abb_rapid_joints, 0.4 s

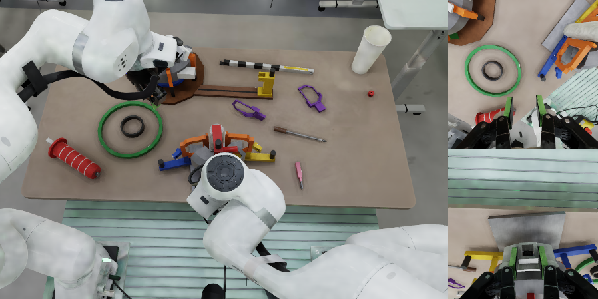R joints 8 -39 63 -146 28 131 -134, 180 3 115, 26 3 -97, -11 99 0, 28. L joints -16 -25 -11 -129 -5 105 21, 366 193 253, 0 0 -100, -70 -72 0, 38. Camera -150 0 1036, 44 0 -90, 2 -100 1
T_ROB_R: MoveAbsJ [8.0,-39.4,63.4,-146.0,27.9,131.2,-134.1], vmax, fine, tool0;
T_ROB_R: g_MoveTo 28.1;
T_ROB_L: MoveAbsJ [-16.4,-25.5,-11.5,-128.9,-5.0,105.2,21.4], vmax, fine, tool0;
T_ROB_L: g_MoveTo 37.8;

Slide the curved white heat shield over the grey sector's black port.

T_ROB_R: MoveAbsJ [6.0,-38.1,64.0,-145.1,27.0,132.0,-134.7], vmax, fine, tool0;
T_ROB_R: g_MoveTo 0.0;
